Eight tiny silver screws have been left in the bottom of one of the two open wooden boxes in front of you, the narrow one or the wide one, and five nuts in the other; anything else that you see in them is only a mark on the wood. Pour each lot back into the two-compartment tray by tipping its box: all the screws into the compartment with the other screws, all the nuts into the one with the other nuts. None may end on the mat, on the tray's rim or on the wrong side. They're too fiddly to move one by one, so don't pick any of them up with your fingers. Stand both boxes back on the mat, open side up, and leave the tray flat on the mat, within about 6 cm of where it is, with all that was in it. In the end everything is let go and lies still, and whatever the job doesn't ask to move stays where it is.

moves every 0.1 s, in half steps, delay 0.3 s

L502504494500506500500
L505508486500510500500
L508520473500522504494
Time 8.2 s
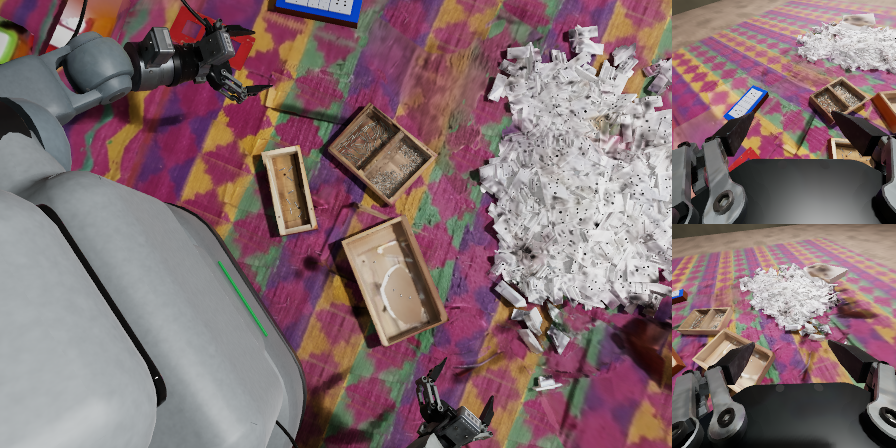C585 R560754209553559561576499435101e457664115 L470753350576559527531503405101e345672282

L514528461502532504494
L514530461502536504491
L513534457500536504494
L514534461502536504491
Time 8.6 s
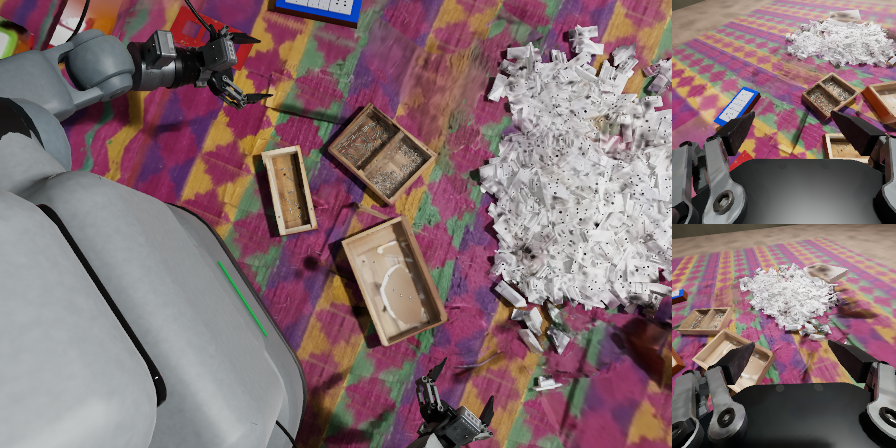C585 R560754209553559561576499435101e457664115 L472756345578559518519504402099e345671286

L514534461502538504494
L512534463500538504491
L512534465500536504494
L512534465502536504491
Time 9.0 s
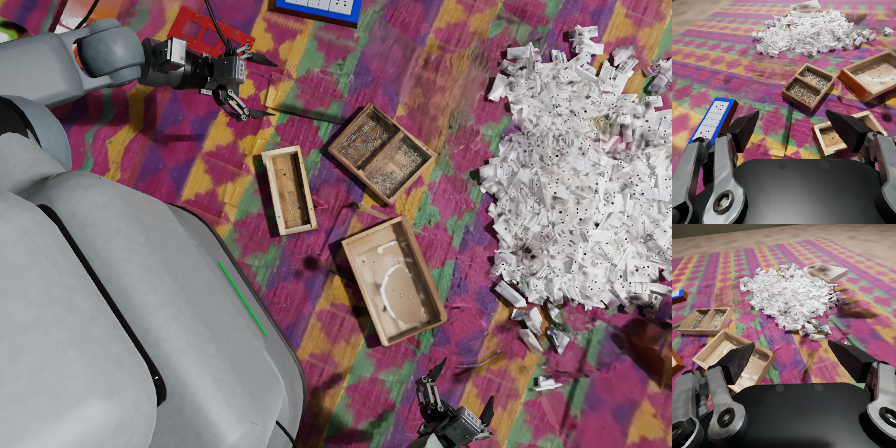C585 R560754209553559561576499435101e457664115 L475762336579561497492505400089e347671299

L512532467502538504494
L512532469502538504492
L510534473502536504494
L510534471502536504491
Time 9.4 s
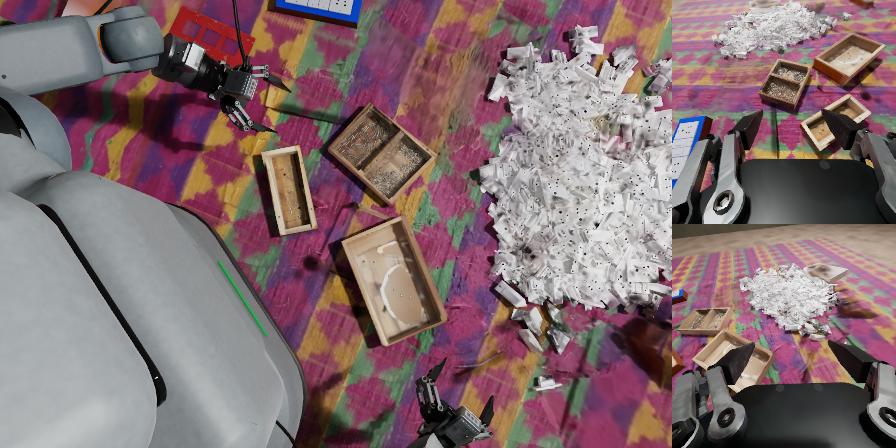C585 R560754209553559561576499435101e457664115 L477768329575563478468505405080e352673310

L510532475502538504494
L513530477502538504492
L511532479502536504494
L511532479500536504491
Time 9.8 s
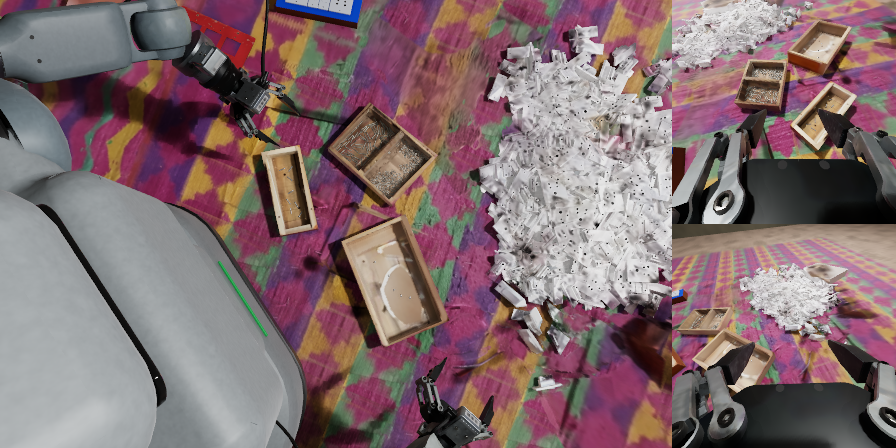C585 R560754209553559561576499435101e457664115 L479775320562566457440505420070e362678320

L513532477500536504494
L513532481502536504491
L511530481502534502494
L509518491500520502500
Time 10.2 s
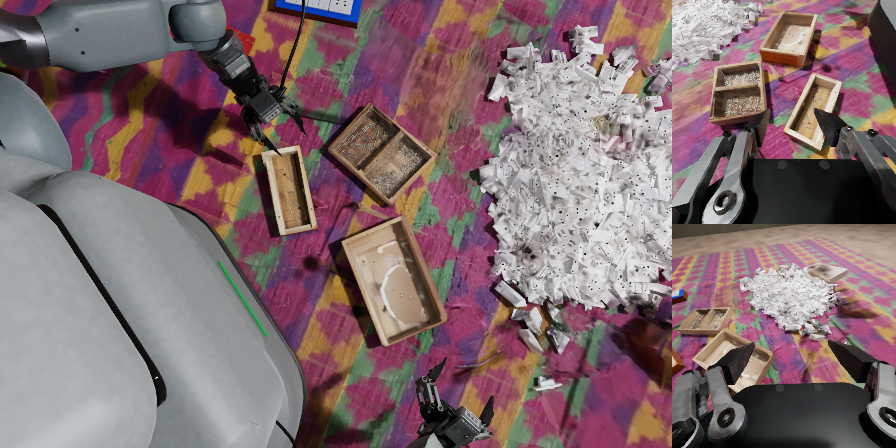C585 R560754209553559561576499435101e457664115 L480781315548567444422503437062e372684326

L508516494500518502494
L503518492500520502494
L507516490500518502500
L504514494500514502500e533498522
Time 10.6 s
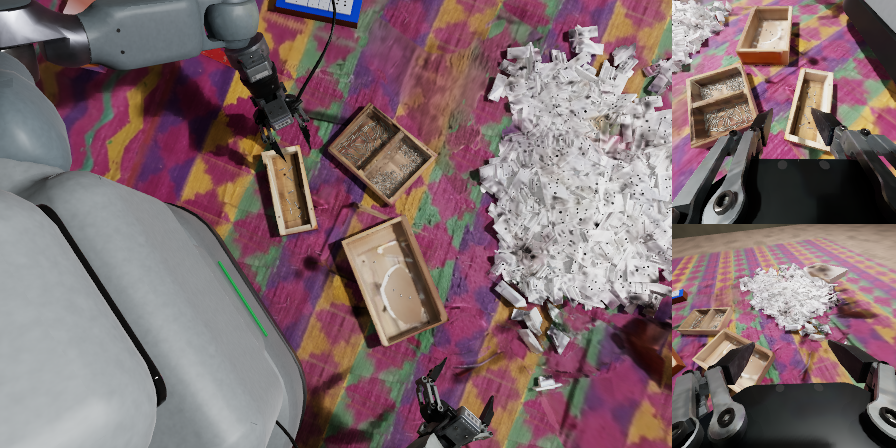C585 R560754209553559561576499435101e457664115 L481787311532569435410502457053e385691329

L506512496500514500500e532494526
L500514498502516502500
L500514498502516502500
L503512492500514500500
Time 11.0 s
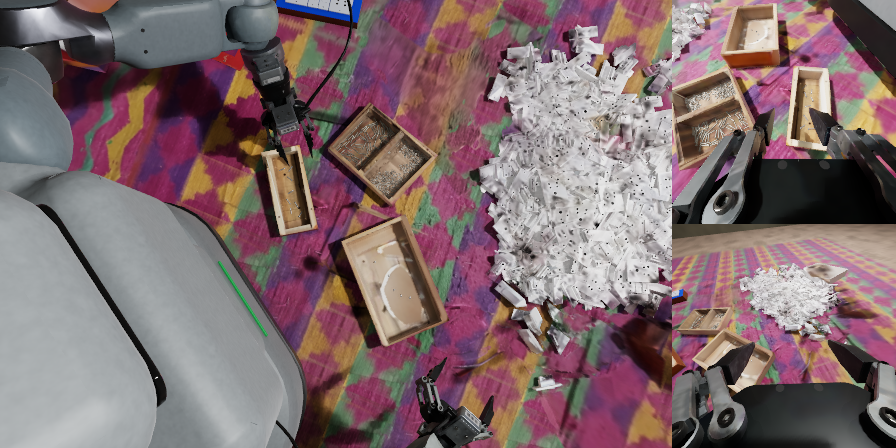C585 R560754209553559561576499435101e457664115 L482789309523569431405501469048e393693332

L504506498500506500500e519494515
Le507490514
L496502504
hold
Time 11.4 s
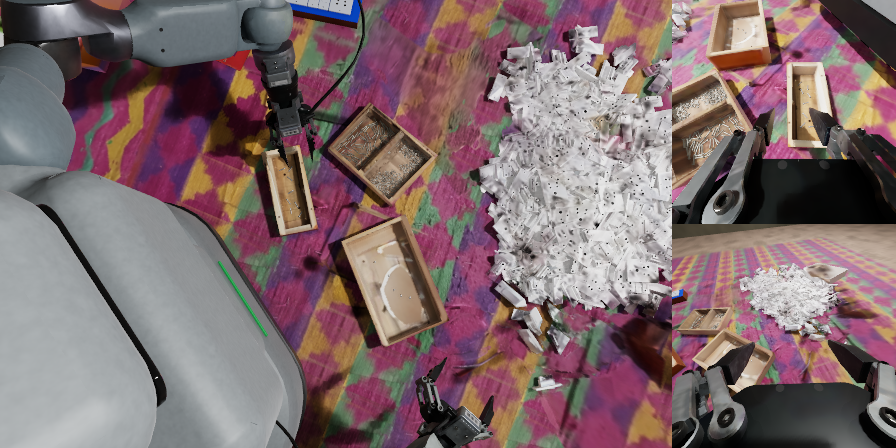C585 R560754209553559561576499435101e457664115 L482792308516570430402501478048e398693333

hold
L501508492
L505514484
L508524465500502500500
L509532457498504500500e522512495
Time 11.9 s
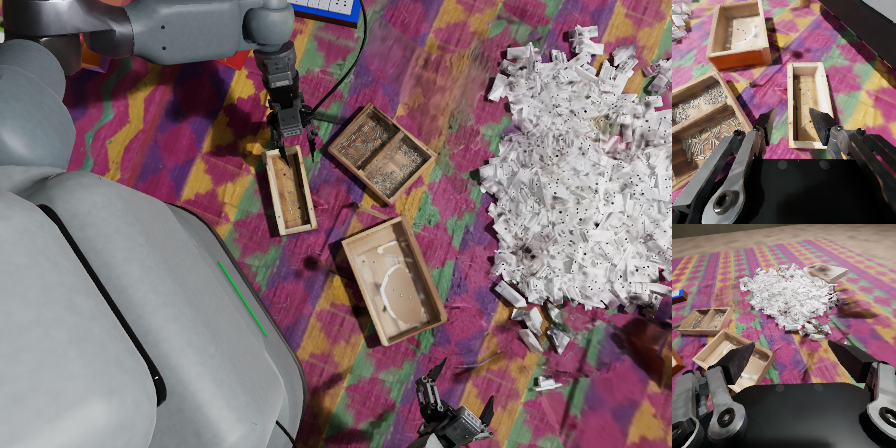C585 R560754209553559561576499435101e457664115 L482792308516570430402501479048e399692335

L504522468e518504503
L505522482500502502491
L507526486502502500491
L507526480500502500494
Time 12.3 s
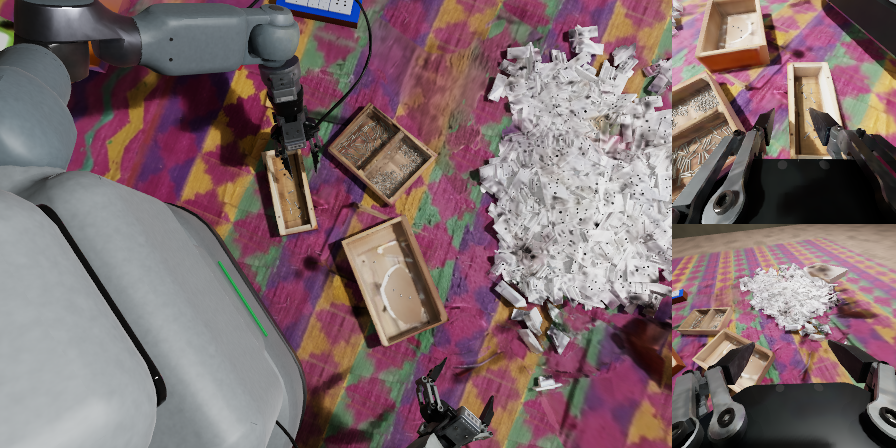C585 R560754209553559561576499435101e457664115 L484797302515570430402500480048e402694333

L503518486
L504516494500500500493
L504514496500500500493
L504514496498500500495
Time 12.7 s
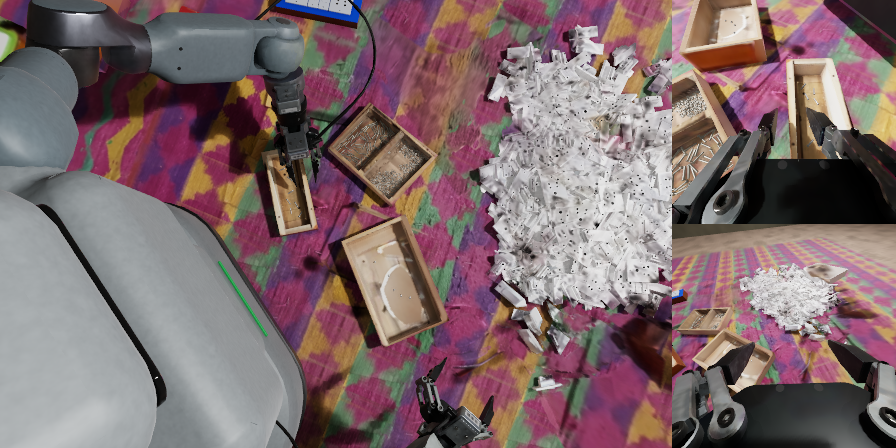C585 R560754209553559561576499435101e457664115 L484802299513570430402500481040e405696332

L504514496
L502516496
L502514496e508500503
L504506498500500498467e504496506
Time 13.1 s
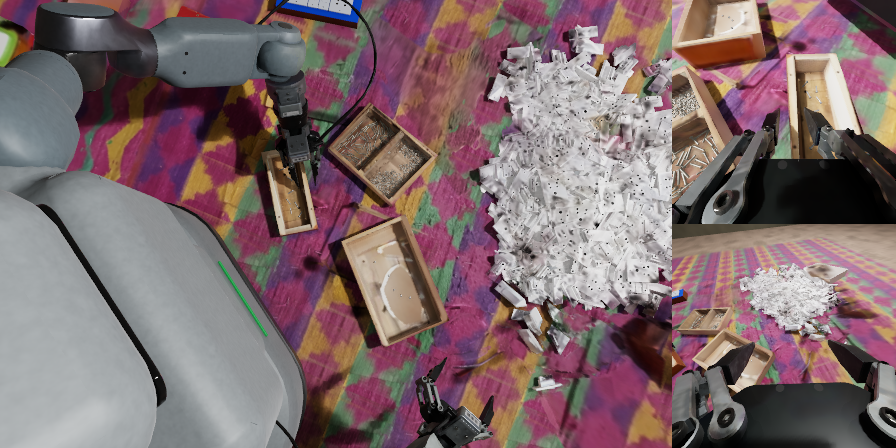C585 R560754209553559561576499435101e457664115 L485805298513570430402500481034e407697331

L502500500500500498467
L500500502500500500479
L500500500500500500491
L500498500500500500491
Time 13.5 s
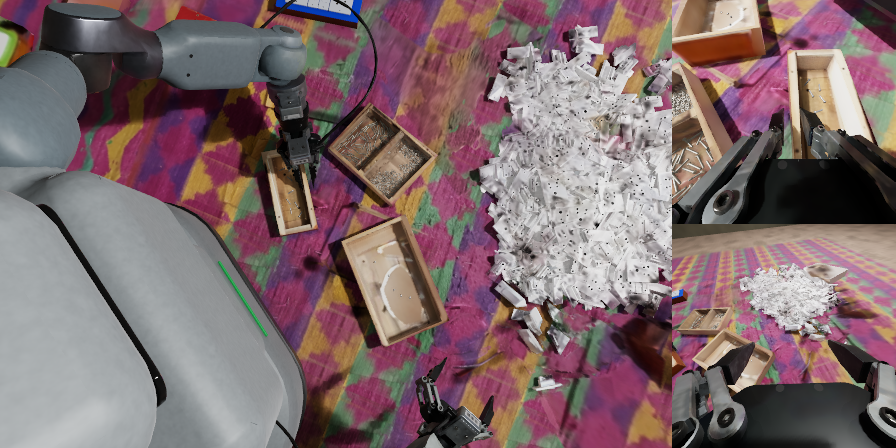C585 R560754209553559561576499435101e457664115 L485807298514570430402500481016e408698331

L500498498500500500491
hold
hold
hold
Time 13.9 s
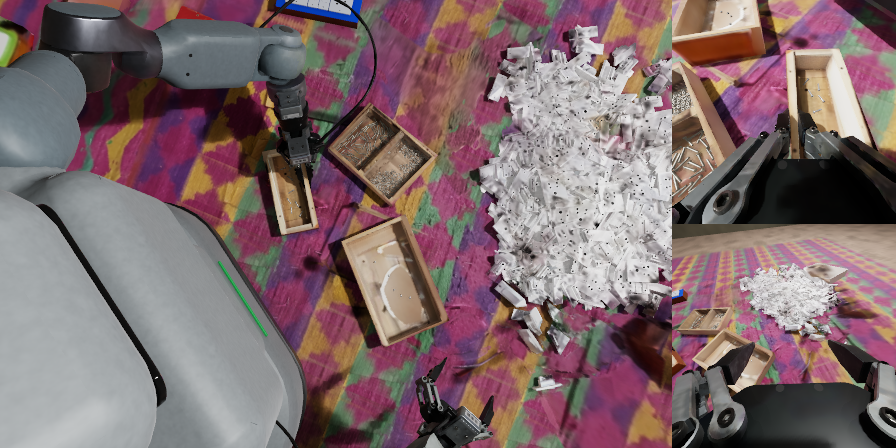C585 R560754209553559561576499435101e457664115 L485807298514570430402500481010e408698331

hold
L500486500
L500472500
L502452500
L504438498
L504450498
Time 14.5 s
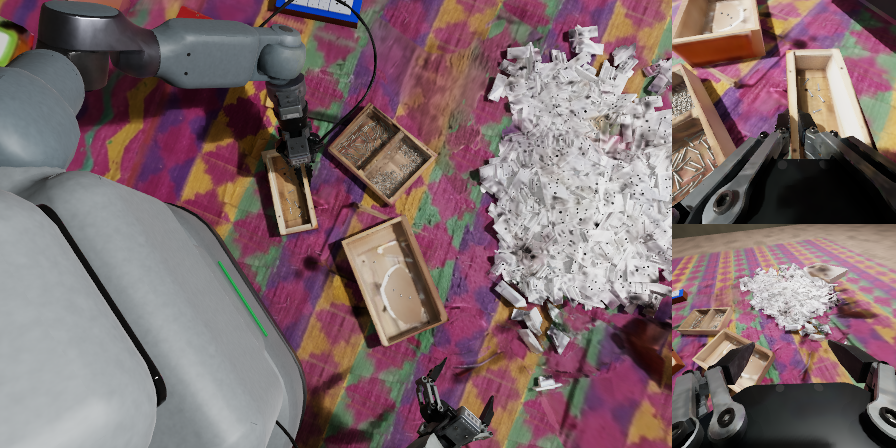C585 R560754209553559561576499435101e457664115 L485805298513570430402500481010e407697332

L506466496
L502484496
L502494498
hold
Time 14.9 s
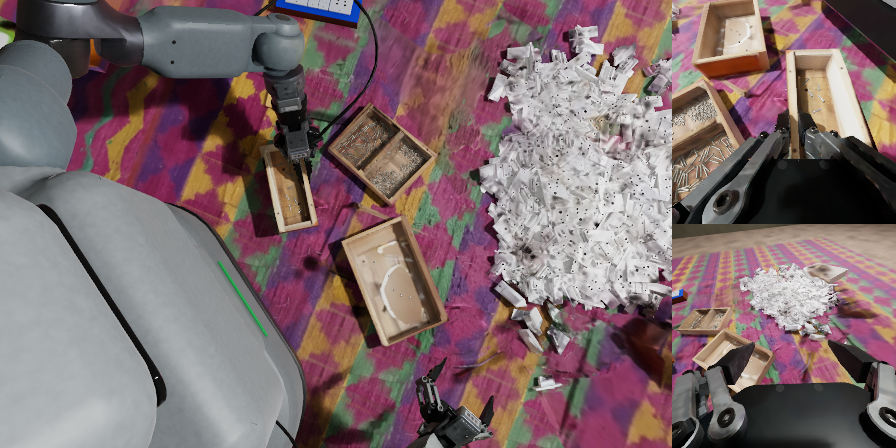C585 R560754209553559561576499435101e457664115 L485796298514570430402500481010e402693335

hold
L506488506504502496491
L513478511508502494491
L526460524517504485491
L536446530523506477491
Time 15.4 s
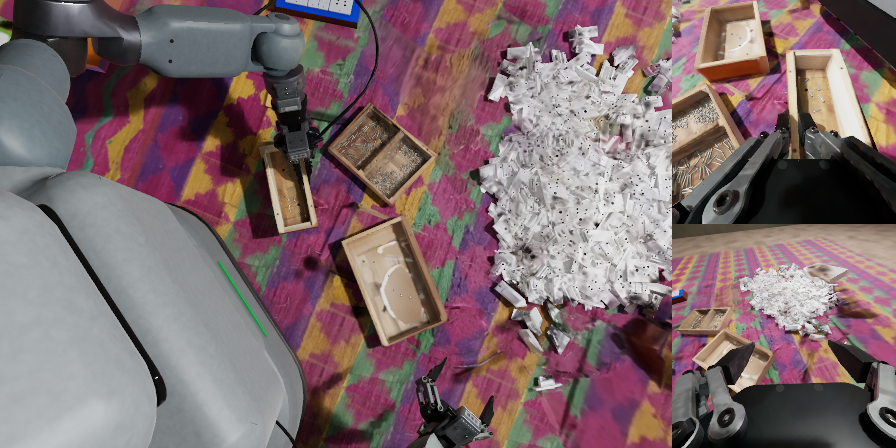C585 R560754209553559561576499435101e457664115 L485794298514570430402501481010e401692336

L542438533524508472491
L544440531524510474491
L544448531526510474491
L546452533526510472491
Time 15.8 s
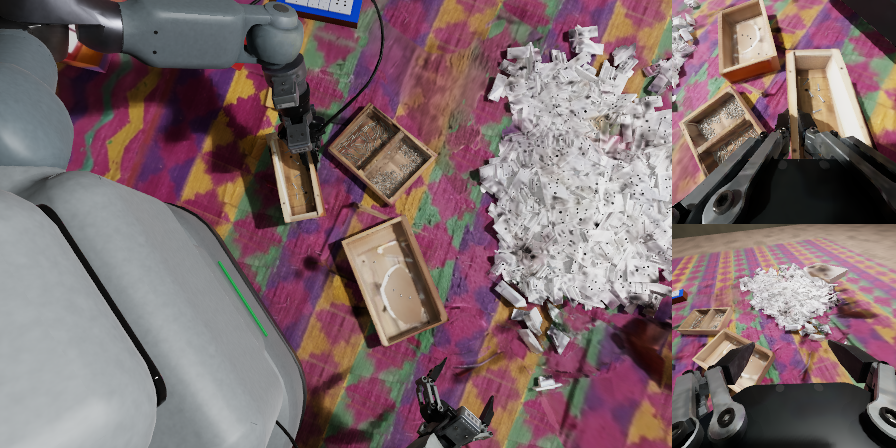C585 R560754209553559561576499435101e457664115 L489788303519576438402512484010e397688338

L542460533526508472491
L542464533526508474491
L540470532524508474491
L544472533524508474491
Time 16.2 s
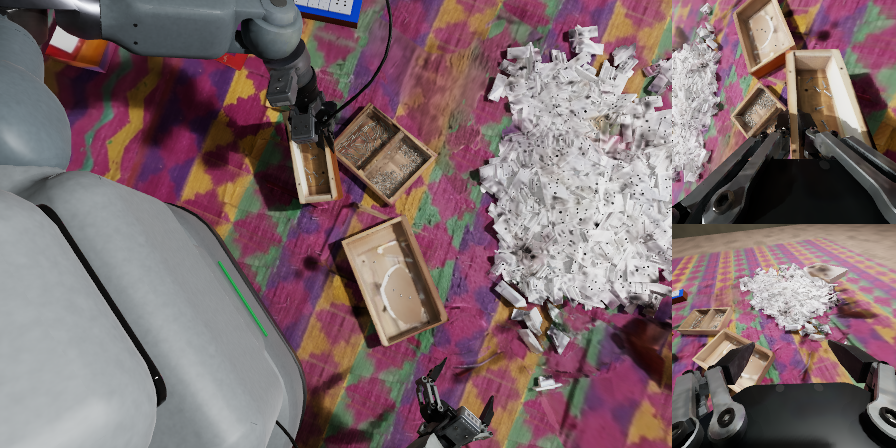C585 R560754209553559561576499435101e457664115 L498778311530582452405532495010e392683342

L540478536526508474491
L542480533526508474491
L540484534524508474491
L540486536524508474491
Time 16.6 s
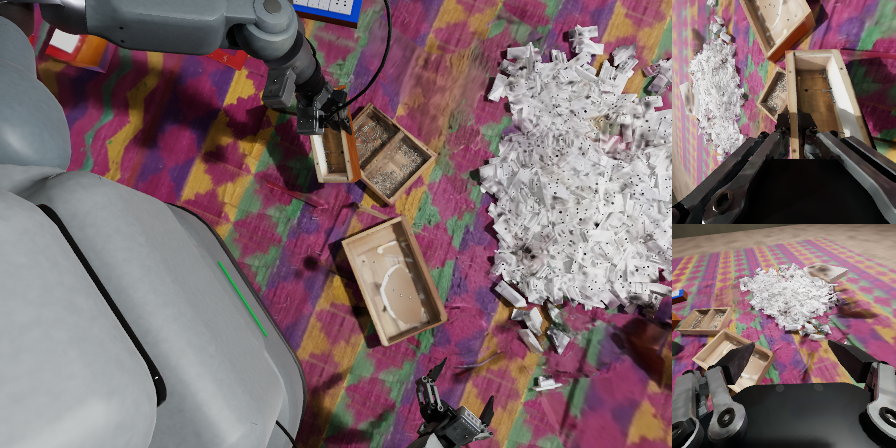C585 R560754209553559561576499435101e457664115 L507772319544583466413549508010e389679343

L538492538527508476491
L536494532525508478491
L523498517513504485491
L519500513509502487491e497512488
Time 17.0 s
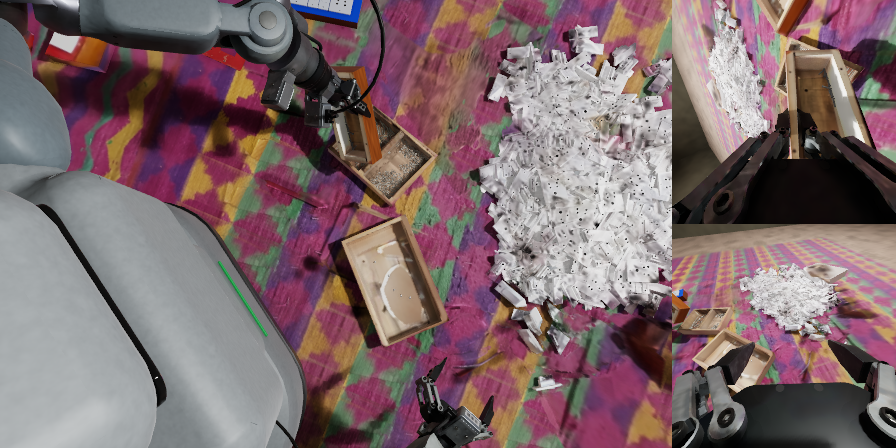C585 R560754209553559561576499435101e457664115 L516768327558579479425562523010e387679343

L519500517513504487491
L519500517511504489491
L517500515509502491491
L515500511507502492491
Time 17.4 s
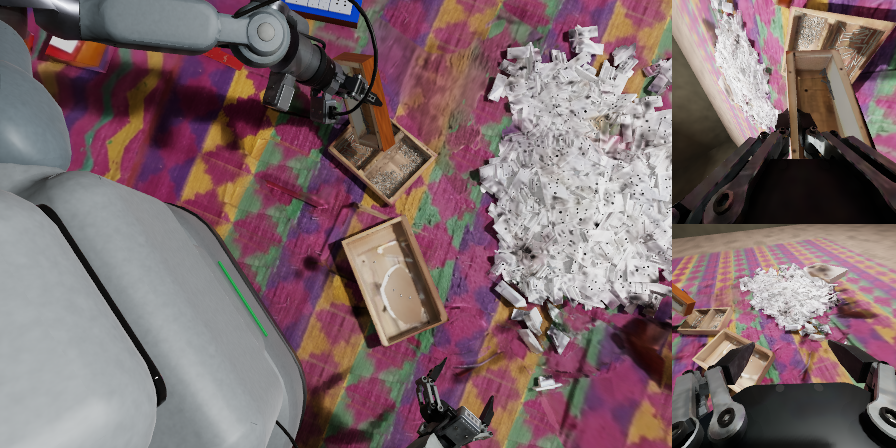C585 R560754209553559561576499435101e457664115 L522767332568572487435567536010e387680342

L514496507505502492491
L513498509506502494491
L512500507508502494491
L515500509508502494491
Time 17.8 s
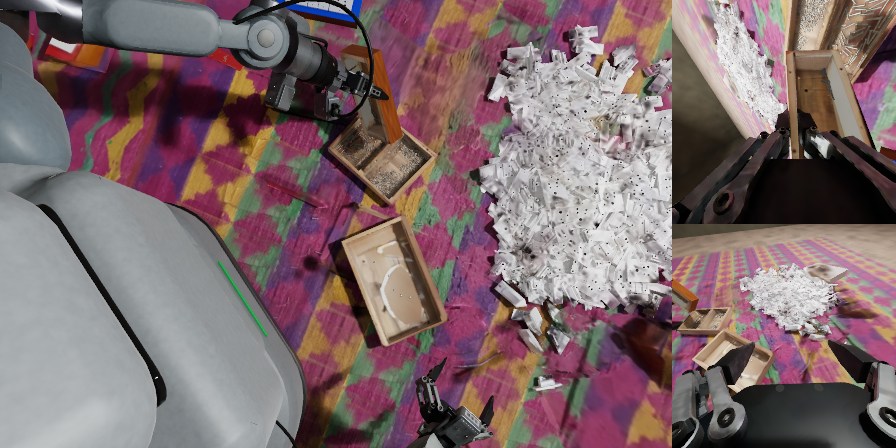C585 R560754209553559561576499435101e457664115 L525767335572569490441568542010e387681341

L510498503
L506498502
L506496502
L504496502
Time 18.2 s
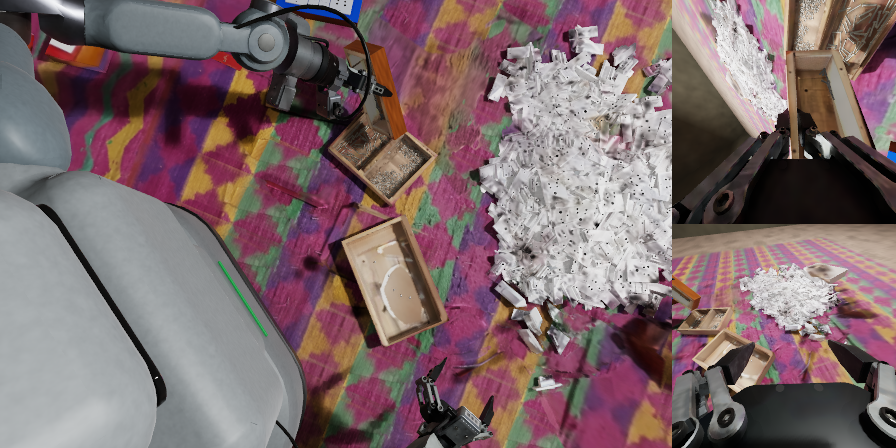C585 R560754209553559561576499435101e457664115 L527767337575566493444569546010e387681341

L504496500
L504498500
hold
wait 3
L496500496504500496491
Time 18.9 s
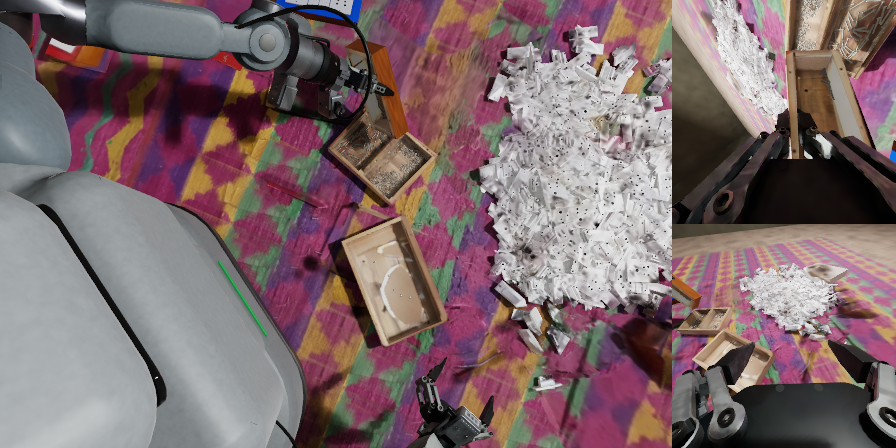C585 R560754209553559561576499435101e457664115 L528767337575566493444569546010e387681340

L492500493507502490491
L481506481513506481491
L473510478517508477491
L464518472518508475491
L464518476518508473491
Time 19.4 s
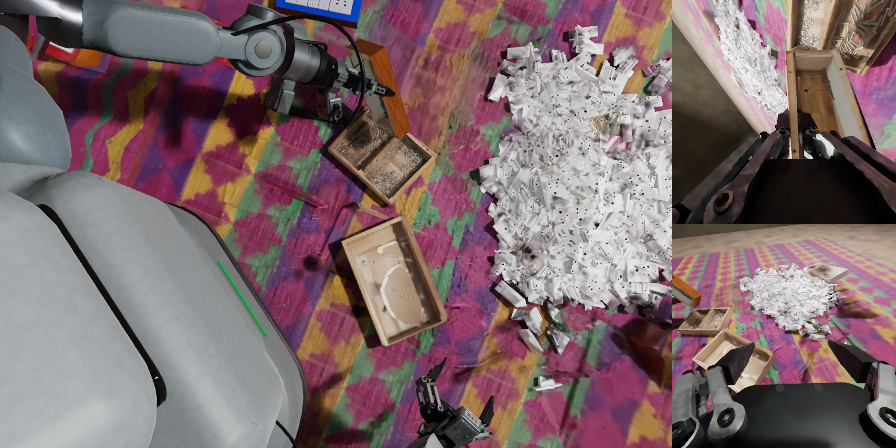C585 R560754209553559561576499435101e457664115 L528765337580560495450570550010e386681340

L463522478516508475491
L463522480516506473491
L465520484516506475491
L465524486515506479491
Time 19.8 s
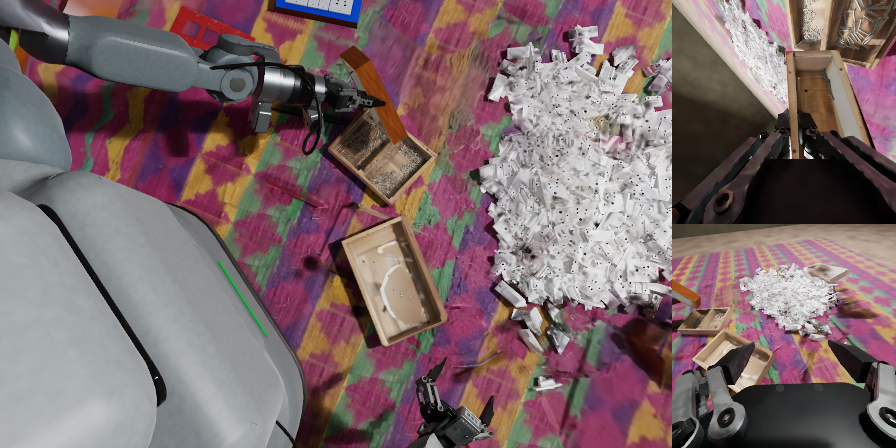C585 R560754209553559561576499435101e457664115 L523766332590543497469571563010e381682336

L471518492513504481491
L472520494511504481491
L473518492511504481491
L474520496511504483491
